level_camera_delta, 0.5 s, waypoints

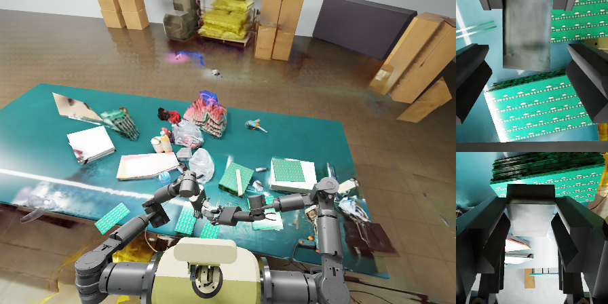R -67 1042 403, -65 71 29, -41 -1 -91, 31. L -112 1040 424, 11 99 -7, -41 -2 -91, 54. Camera 1236, 2 77 64, 100 -2 0

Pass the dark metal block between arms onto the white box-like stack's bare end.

R496495500500499502469 L495442504500499500502
